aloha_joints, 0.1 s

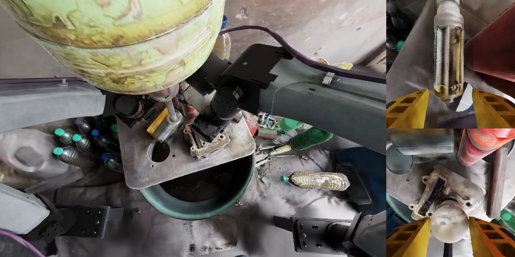R joints 52 113 94 -59 -1 -3, 261 -24 115, 12 18 -98, 82 -57 0, 47. L joints -34 107 63 -33 -23 -80, 341 211 34, 40 21 -89, 72 -67 16, 55. Camera 71 -5 542, 38 5 -92, 5 -100 -4
[-0.589, 1.865, 1.101, -0.578, -0.409, -1.396, 0.59, 0.904, 1.970, 1.648, -1.026, -0.014, -0.053, 0.50]

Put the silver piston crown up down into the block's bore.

[-0.567, 1.899, 1.097, -0.546, -0.398, -1.366, 0.58, 0.907, 1.945, 1.527, -0.869, -0.019, -0.048, 0.02]
